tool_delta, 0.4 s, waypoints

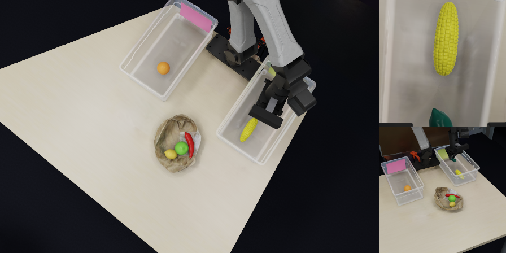R 254 1008 268, -12 98 -18, -88 -3 47, 15. Camera 1092, 0 99 17, 100 0 0

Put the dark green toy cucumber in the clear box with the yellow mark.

R496489534505506505485
